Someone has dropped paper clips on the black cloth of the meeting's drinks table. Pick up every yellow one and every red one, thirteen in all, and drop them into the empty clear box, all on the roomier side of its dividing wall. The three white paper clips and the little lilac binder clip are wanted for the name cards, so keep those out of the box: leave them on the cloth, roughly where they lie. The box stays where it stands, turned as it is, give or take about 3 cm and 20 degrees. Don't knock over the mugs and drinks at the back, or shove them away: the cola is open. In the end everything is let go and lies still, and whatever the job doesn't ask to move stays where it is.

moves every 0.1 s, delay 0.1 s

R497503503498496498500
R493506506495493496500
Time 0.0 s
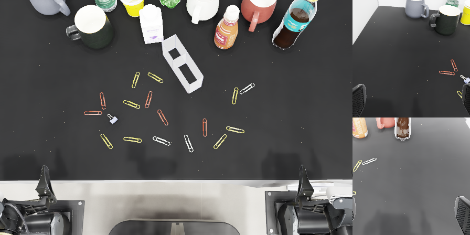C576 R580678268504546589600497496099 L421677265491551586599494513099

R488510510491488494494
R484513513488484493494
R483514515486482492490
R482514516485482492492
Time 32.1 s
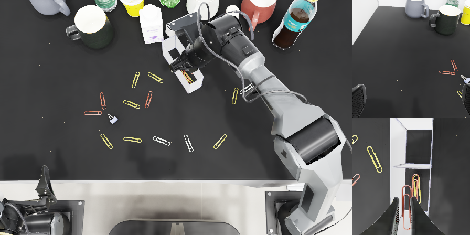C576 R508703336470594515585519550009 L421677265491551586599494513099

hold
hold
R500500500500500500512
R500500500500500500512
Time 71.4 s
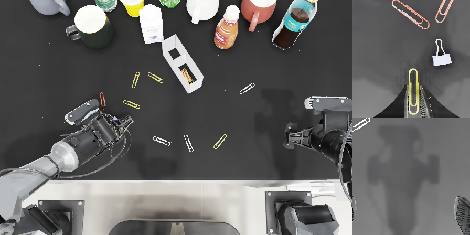C576 R577690291500590545600501497098 L458720291489598519580497560009

L503492501
L503492501
L502494500
L501497500
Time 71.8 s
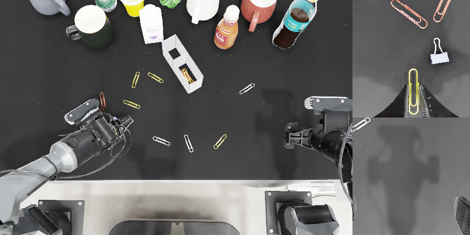C576 R577690291500590545600501497098 L458719291490598519580496560009

hold
hold
hold
L506496505501501499500
L512494510502501498500
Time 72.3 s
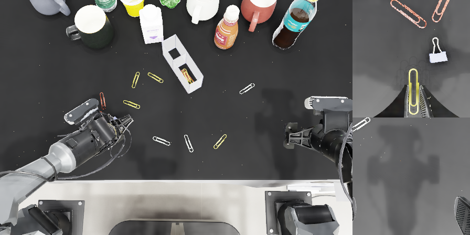C576 R577690291500590545600501497098 L459718291491598520580495560009

L521489517503502497500
L526488520502502497500
L530487521502503498500
L530488520501503498500
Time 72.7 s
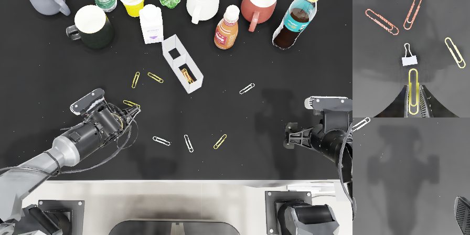C576 R577690291500590545600501497098 L465713298496597524580489559009

L530488520501503498500
L530488520501503498500
L531488519501503498500
L531488520502503498500
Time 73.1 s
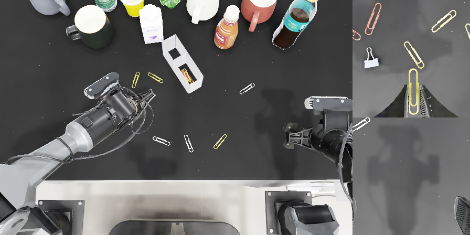C576 R577690291500590545600501497098 L475707306500596527581484556009

L531488520502503498500
L531488521502503498500
L531489521501503498500
L532491521501503498500
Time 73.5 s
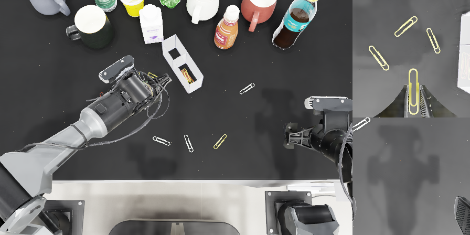C576 R577690291500590545600501497098 L485701314504595531581479554009

L532492521501503498500
L533494521502503498500
L533496521502503498500
L532499519502503498500
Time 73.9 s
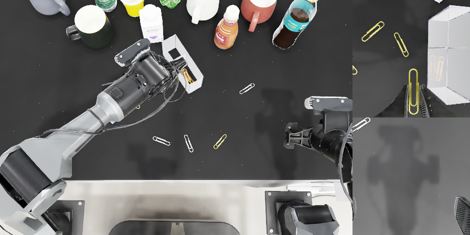C576 R577690291500590545600501497098 L494697322507594533582475552009

L524502514
L520506511500502499500
L518508509500502499500
L517509509
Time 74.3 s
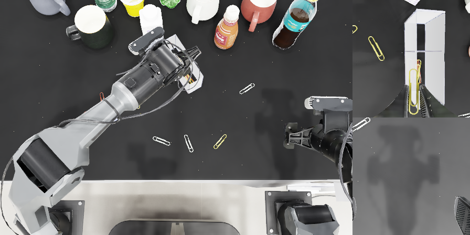C576 R577690291500590545600501497098 L502696329511593535582472550009

L515509508501502499500
L512508505
L510508504
L511509504501502499500
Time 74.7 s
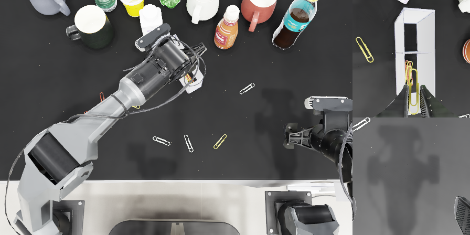C576 R577690291500590545600501497098 L506697331512593535582471549009

L511510504
L512510504502502498500
L512509504502502498500
L510508503
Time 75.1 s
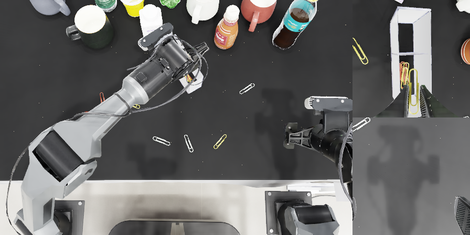C576 R577690291500590545600501497098 L507699332513592536582470549009

L507507501
L506506500
L506505500
L506505500
L506505500
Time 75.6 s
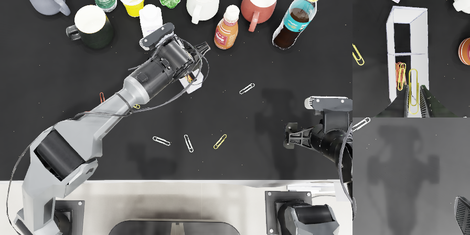C576 R577690291500590545600501497098 L508700333514592536582469548009

L505505500
L503503500
hold
hold
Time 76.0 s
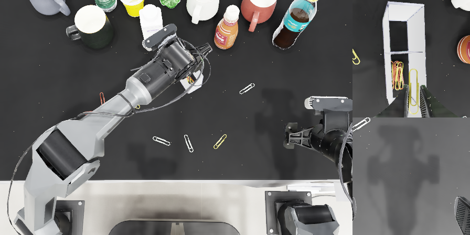C576 R577690291500590545600501497098 L509701333515592537582468547009

hold
L500501500500500500511
L500501500500500500511
L499501500500500500507
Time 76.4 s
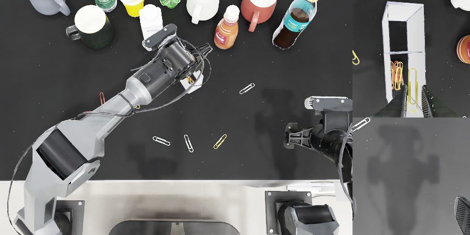C576 R577690291500590545600501497098 L509701333515592537582468547016

L499501499
hold
hold
L492497496497495501500
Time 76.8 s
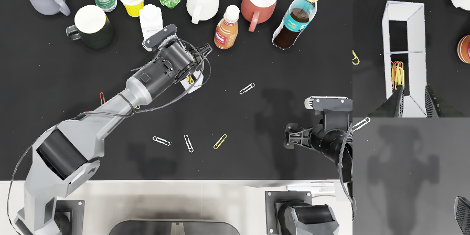C576 R577690291500590545600501497098 L509701333515592537582468547020

L484495493495491502500
L472497487493486502500
L464497484492483502500
L459500483492482502500
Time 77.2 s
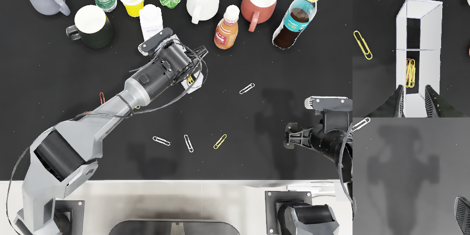C576 R577690291500590545600501497098 L505702330510594533579473554020

L457503484491481502500
L457507483491481502500
L458509483491481502500
L459511482491481502500
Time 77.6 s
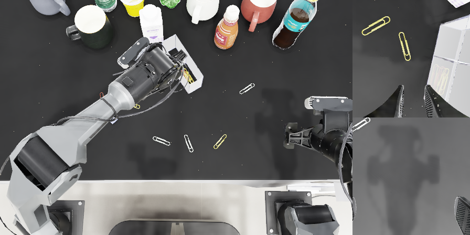C576 R577690291500590545600501497098 L493704324502597526569480570020

L460512482491480502500
L462513483491481503500
L465512484492482503500
L473508488494486502500
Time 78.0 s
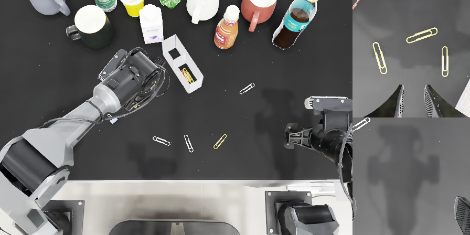C576 R577690291500590545600501497098 L482709319495599516555489583020

L478507490494488501500
L481507492495490501500
L483507492495491501500
L485506493496491502500
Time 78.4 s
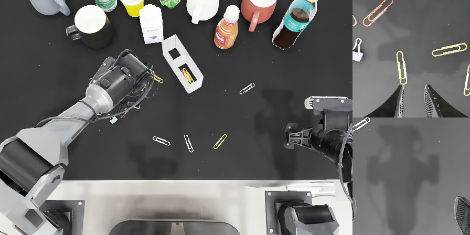C576 R577690291500590545600501497098 L476712316492599510546495588020

L488503495497493501500
L492503497498494501500
L494505498499495501500
L495507498499496500500
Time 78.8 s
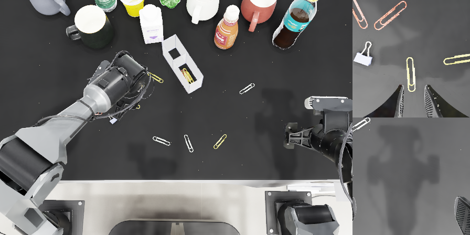C576 R577690291500590545600501497098 L473714315490599507542498591020

L496509499499496500500
L497508500499497500500
L497506500499497501500
L496505499498497501500
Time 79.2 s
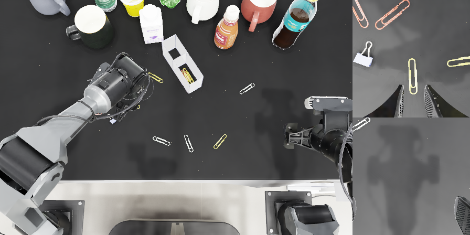C576 R577690291500590545600501497098 L473716314491599506540498592020

L496503499498497501500
L496503499498497501500
L496502499499497501500
L496501499499497501500
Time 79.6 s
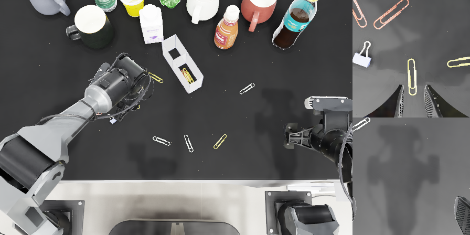C576 R577690291500590545600501497098 L473717314490599506540498592020

L496501499
L497501499
L498501499
L499501499
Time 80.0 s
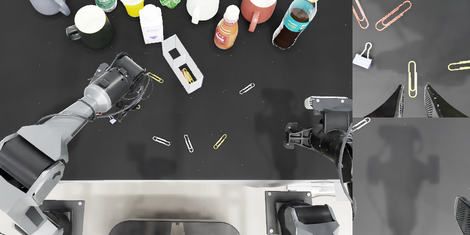C576 R577690291500590545600501497098 L472717314490599506538499593020

L499500499
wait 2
L499508500
L499516500499499500500
L500519501
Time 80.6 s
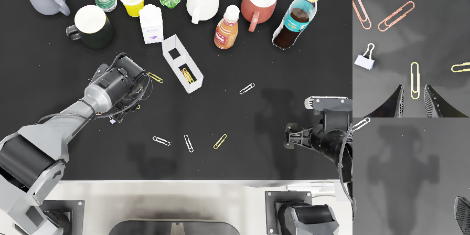C576 R577690291500590545600501497098 L472718314489599504537500593020

L501518502
L502516503
L503514503
L502510503502500499494
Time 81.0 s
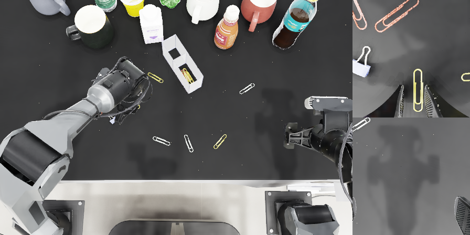C576 R577690291500590545600501497098 L471724313489599503537502593020

L502507503502500498494
L501507501
L500506500
L500507500
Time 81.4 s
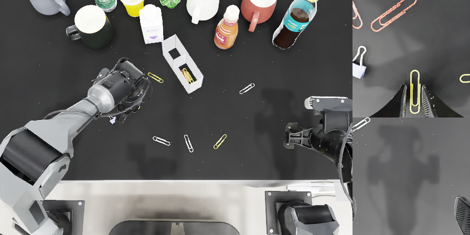C576 R577690291500590545600501497098 L471725314490599504536500593014

L500507500
L500506500500501500493
L500507499500501500493
L501501499500502501500
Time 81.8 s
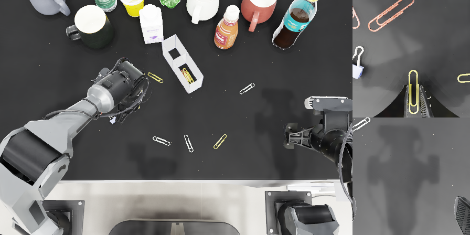C576 R577690291500590545600501497098 L472725315490599505536499593009

L501494499500504500500
L505484501502507500500
L511474504504510499500
L510475504504509499500
L508478505505506498500
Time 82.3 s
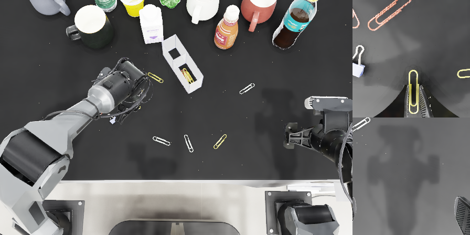C576 R577690291500590545600501497098 L473723314490599505540499592009

L505483505504503499500
L504486504503503499500
L504487504503503499500
L504487504503503499500
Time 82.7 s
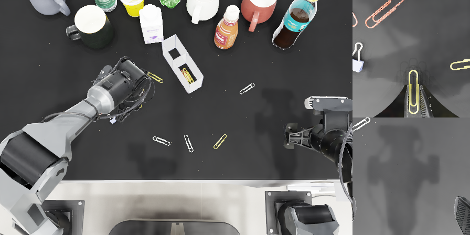C576 R577690291500590545600501497098 L473721315491599507542498591009

L503489504503502499500
L502493503
L501497501
hold
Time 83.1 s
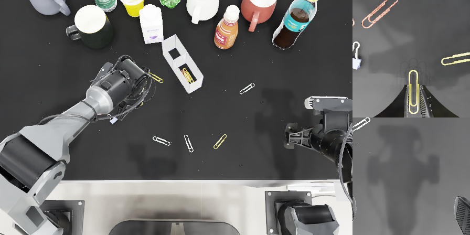C576 R577690291500590545600501497098 L474718316492599509544495590009

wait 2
L506496503502503500500
L512491507503507499500
L521484511505510498500
L526479513506512498500
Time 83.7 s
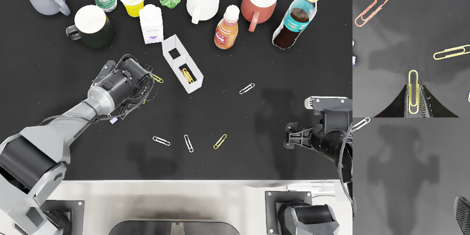C576 R577690291500590545600501497098 L476717316493599511547493588009

L529478513506512498500
L529479513506512499500
L528481513505512499500
L528483513505513500500
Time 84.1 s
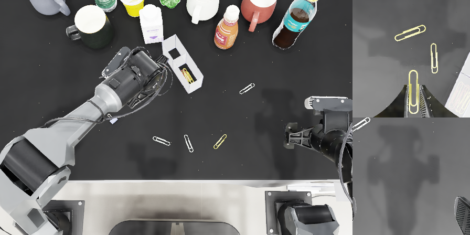C576 R577690291500590544600501497098 L487707322500598522559483579009

L529483514505513499500
L530484514506513499500
L531487515506513499500
L530492514506512499500
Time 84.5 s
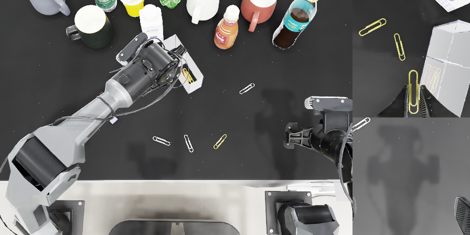C576 R577690291500590544600501497098 L497699327506596529569475568009

L523497511504509499500
L519505509503507500500
L517509509502507501500
L516511508502506501500
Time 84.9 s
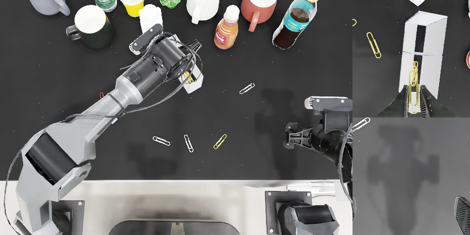C576 R577690291500590544600501497098 L504696330510594533576471559009

L515511507502506500500
L511509506501504500500
L509509506502504499500
L508511505502504499500
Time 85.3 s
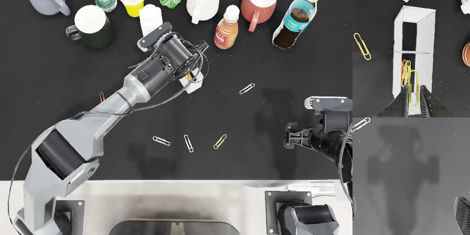C576 R577690291500590544600501497098 L507698332511594534579471554009

L508513504502504499500
L507515503502505499500
L506516502502504500500
L505513502501503500500
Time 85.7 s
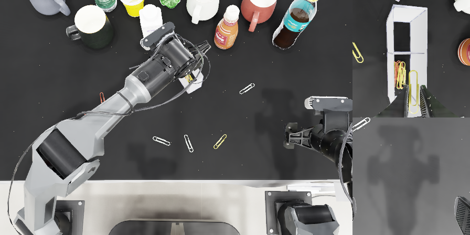C576 R577690291500590544600501497098 L509700333514593535581469550009

L503509502
L502508502
L502508501
L502508501
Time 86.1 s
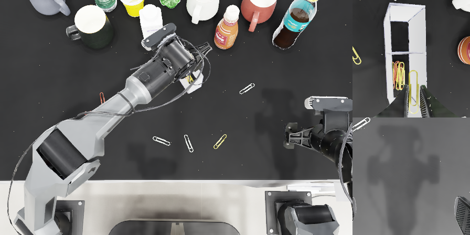C576 R577690291500590544600501497098 L509700333514592536582469548009

L502509501
L502508501
L501506501
L500503500
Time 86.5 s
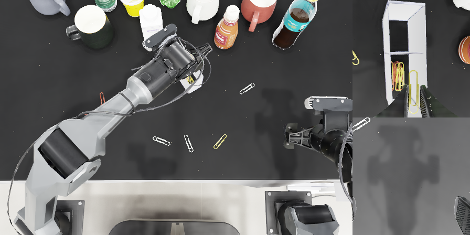C576 R577690291500590544600501497098 L509702333514592536582469548009

hold
hold
hold
hold
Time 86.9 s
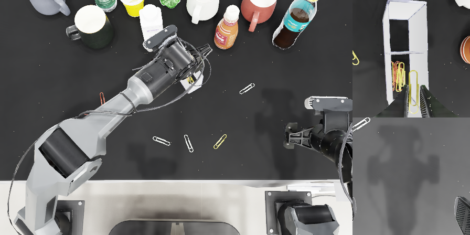C576 R577690291500590544600501497098 L509703333514592536582469548009

L500499500500500500511
L500499501500500500511
L500499500500500500507
hold
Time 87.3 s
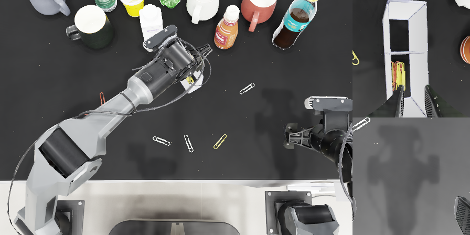C576 R577690291500590544600501497098 L509703333514592536582469548019

hold
hold
L492497498498496500500
L484496495497491500500
L472496490495486500500
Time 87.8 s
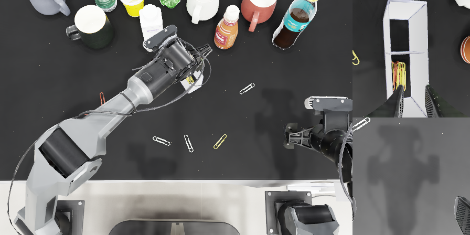C576 R577690291500590544600501497098 L509703333514593535582469548020

L464495487494483500500
L459496486494481501500
L458498486494481501500
L457501485494481501500
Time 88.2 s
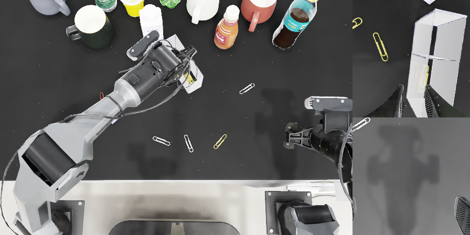C576 R577690291500590544600501497098 L499702329508595531573473563020

L457502486494482501500
L457503485494482501500
L458504485494481501500
L460505484494481500500
